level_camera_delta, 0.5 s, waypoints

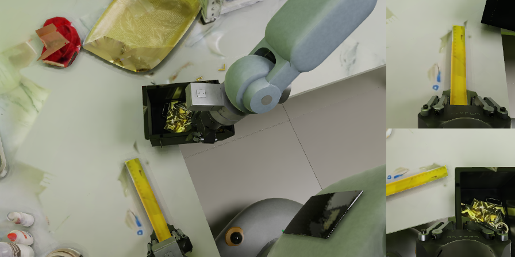R -12 888 273, -38 92 -3, -9 0 100, 10. L -72 946 70, -24 84 49, 90 1 43, 31. Camera 978, 0 95 31, 100 0 0

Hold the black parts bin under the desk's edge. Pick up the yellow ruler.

R618513452500469500490 L471485593503547506469
